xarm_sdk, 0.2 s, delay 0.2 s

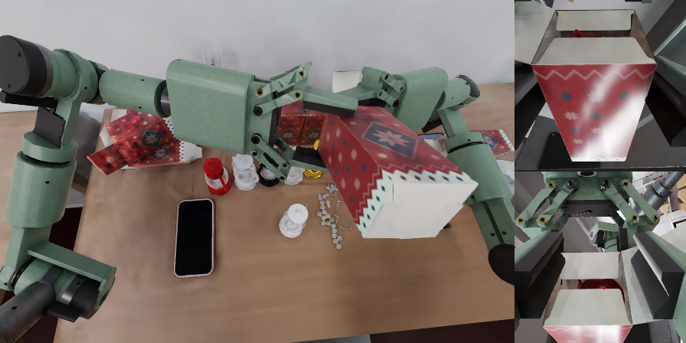R 385 -2 305, -40 88 26, -45 6 -89, 44. L 342 13 336, -35 -93 8, 45 -9 89, 56. Camera 201 106 551, 43 -2 -90, -3 -100 0
right.set_servo_cartesian([384.8, -2.1, 305.0, -73.6, 22.0, 31.0])
right.set_gripper_position(497)
left.set_servo_cartesian([342.4, 13.4, 336.2, 84.7, 26.9, -23.0])
left.set_gripper_position(628)

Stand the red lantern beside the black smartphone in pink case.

right.set_servo_cartesian([373.9, -2.0, 299.9, -66.6, 31.7, 35.6])
right.set_gripper_position(506)
left.set_servo_cartesian([337.3, 13.4, 339.9, 79.5, 37.4, -24.4])
left.set_gripper_position(503)
